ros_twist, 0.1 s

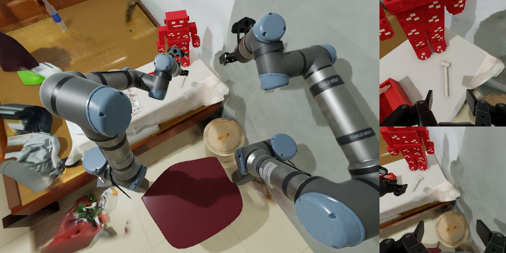R 333 -208 391, 47 4 -88, 9 -100 0, 88. L 496 32 154, 52 -19 -83, -35 -94 0, 61. Camera -237 20 1007, 42 -3 -91, -7 -100 0

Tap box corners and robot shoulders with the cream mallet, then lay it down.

right_twist: {linear: {x: 0.000, y: 0.000, z: 0.000}, angular: {x: 0.00, y: 0.00, z: 0.00}}
right_gripper: {position: 0.088}
left_twist: {linear: {x: 0.000, y: -0.002, z: -0.003}, angular: {x: 0.00, y: 0.00, z: 0.00}}
left_gripper: {position: 0.060}
